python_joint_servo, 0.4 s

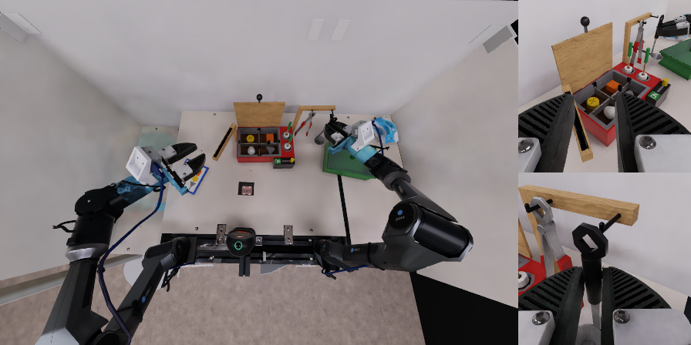R joints -28 105 -55 -78 -58 46, 468 -296 157, 81 52 -26, 54 -84 -1, 14. L joints 17 60 -39 -80 60 101, 295 164 267, 67 -69 -28, -71 -70 -1, 32. Camera 115 -16 691, 28 -1 -96, 2 -100 1
right.servo_j([-0.480, 1.833, -0.961, -1.366, -1.010, 0.808])
right.gripper.move(0.014)
left.servo_j([0.294, 1.039, -0.682, -1.398, 1.052, 1.762])
left.gripper.move(0.032)

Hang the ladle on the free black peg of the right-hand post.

right.servo_j([-0.477, 1.832, -0.973, -1.363, -1.007, 0.809])
right.gripper.move(0.000)
